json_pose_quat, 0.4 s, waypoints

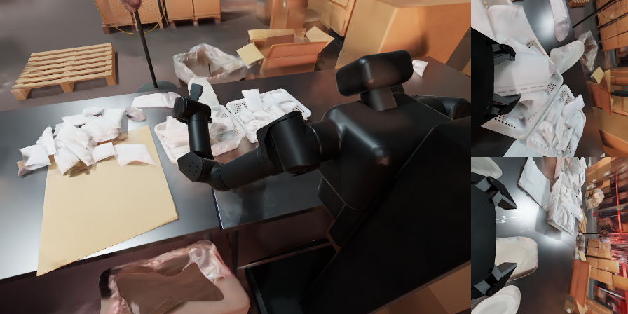R 353 -422 195, 74 32 -59, 39 -92 -1, 107. L 583 354 184, 56 -39 -73, -57 -82 0, 68. Camera -350 489 899, 66 -21 -72, -31 -95 0
{"right": {"position": [0.353, -0.422, 0.195], "rotation": [0.095, -0.874, -0.172, -0.444], "gripper": 0.107}, "left": {"position": [0.583, 0.354, 0.184], "rotation": [0.111, 0.887, -0.278, 0.350], "gripper": 0.068}}

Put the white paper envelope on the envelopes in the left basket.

{"left": {"position": [0.584, 0.353, 0.181], "rotation": [0.111, 0.886, -0.280, 0.352], "gripper": 0.028}}
